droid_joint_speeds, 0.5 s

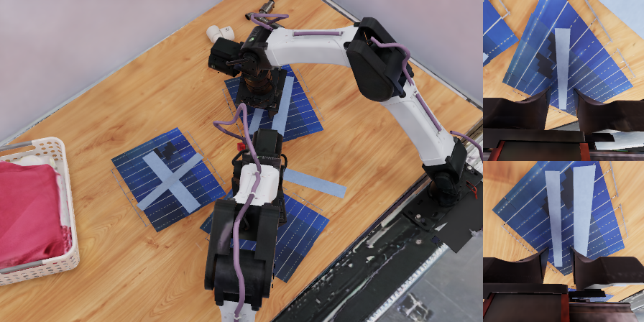R joints 22 132 107 -63 23 78, 427 -164 19, 18 -33 -92, -84 -54 3, 48. L joints -52 104 66 -38 -4 -14, 214 43 17, 19 -14 -97, -60 -80 0, 49. Camera -190 460 1186, 39 -36 -85, -68 -74 0

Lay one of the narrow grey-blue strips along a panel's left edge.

[0.00, 0.00, 0.00, 0.00, 0.00, 0.00, 0.45, 0.00, 0.01, 0.01, -0.01, 0.01, 0.01, 0.91]
